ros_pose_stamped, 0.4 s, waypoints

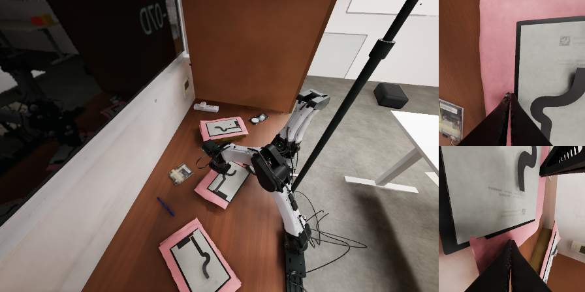R 244 -129 51, 76 -6 -65, 62 -23 75, 0. L 375 -49 53, 7 -31 -95, -91 36 -18, 0. Camera 257 492 835, 15 -67 -73, -98 -21 0
right_pose: {position: {x: 0.2435, y: -0.1295, z: 0.0512}, orientation: {x: 0.720, y: 0.554, z: 0.312, w: 0.279}}
right_gripper: {position: 0.0000}
left_pose: {position: {x: 0.3751, y: -0.0494, z: 0.0534}, orientation: {x: 0.546, y: -0.822, z: 0.150, w: 0.057}}
left_gripper: {position: 0.0000}

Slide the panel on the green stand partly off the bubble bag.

right_pose: {position: {x: 0.2418, y: -0.1308, z: 0.0475}, orientation: {x: 0.722, y: 0.556, z: 0.302, w: 0.279}}
left_pose: {position: {x: 0.3645, y: -0.0431, z: 0.0497}, orientation: {x: 0.552, y: -0.821, z: 0.133, w: 0.056}}
